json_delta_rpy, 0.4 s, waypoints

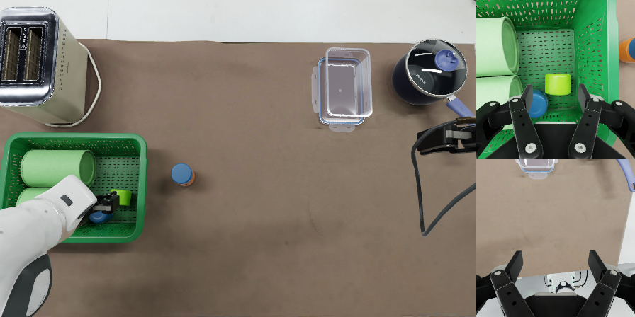R 536 -340 399, 2 -10 -99, -5 -99 10, 87. L 477 312 132, 27 -7 -96, -7 -100 5, 62. Camera 446 7 862, 16 -2 -99, 0 -100 2

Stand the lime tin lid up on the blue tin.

{"left": {"position": {"x": -1.5, "y": -7.9, "z": -66.7}, "rotation": {"roll": -0.2, "pitch": 4.0, "yaw": -2.3}}}
